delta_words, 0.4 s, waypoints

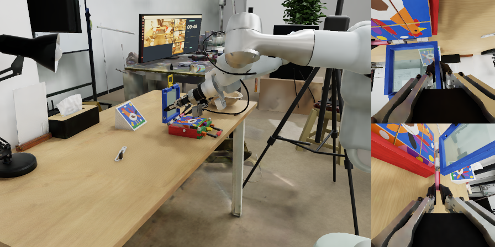R -7 445 1389, -75 52 -42, -65 -71 29, 14. L -76 376 1236, -80 49 35, -40 0 -92, 11. Camera 484, 0 33 94, 100 0 0

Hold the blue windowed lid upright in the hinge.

R left 3 near 6 tipaway 0 close 14 L right 0 tipaway 0 close 11
